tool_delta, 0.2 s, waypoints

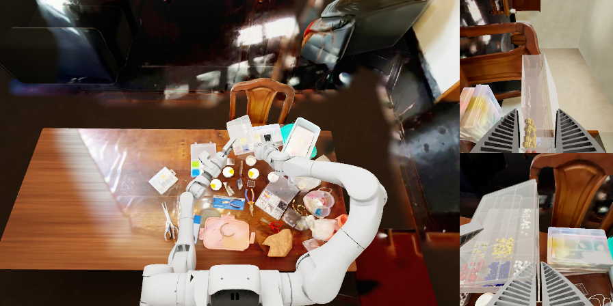R 153 1167 595, -19 76 63, 97 4 25, 4. L 40 1177 626, 58 0 82, 1 -100 0, 52. Camera 1415, 1 91 42, 100 -1 0

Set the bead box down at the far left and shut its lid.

R499500490500500500514 L500500500500500500496
